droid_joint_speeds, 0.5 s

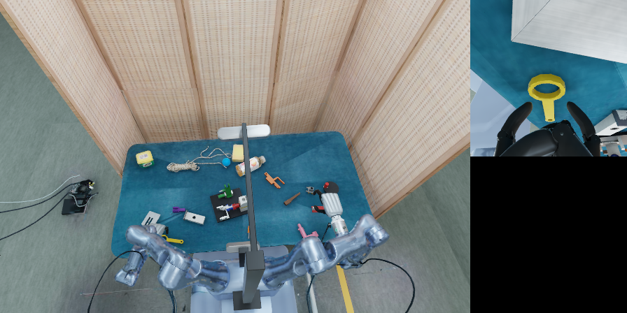R joints 20 -70 -21 -92 -78 105 3, 319 -365 194, 36 71 -60, 85 0 52, 49, tips -35 94 119, -52 131 136, -52 87 95, -55 85 65, -70 83 53. L joints -39 -97 69 -78 41 109 -17, 234 385 26, -12 -49 -87, 97 -24 1, 43, tips 24 96 122, 45 127 140, 38 76 82, 48 74 63, 62 70 51. Camera -181 36 1406, 54 -2 -84, -6 -100 -1

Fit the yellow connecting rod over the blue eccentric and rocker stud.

[0.00, 0.00, 0.00, 0.00, 0.00, 0.00, 0.00, 0.43, 0.000, 0.000, 0.000, 0.000, 0.000, 0.000, 0.000, 0.000, 0.000, 0.000, 0.000, 0.000, 0.000, 0.000, 0.000, 0.00, -0.06, -0.04, 0.00, -0.03, -0.02, 0.05, 0.58, 0.000, 0.000, 0.000, 0.000, 0.000, 0.000, 0.000, 0.000, 0.000, 0.000, 0.000, 0.000, 0.000, 0.000, 0.000]
